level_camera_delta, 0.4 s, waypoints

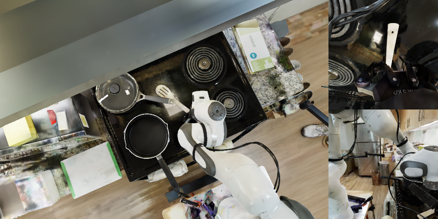R 122 1187 161, -19 97 13, -62 -2 -78, 45. Camera 1271, 0 99 14, 100 0 0

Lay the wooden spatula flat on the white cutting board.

R496522503500500500499
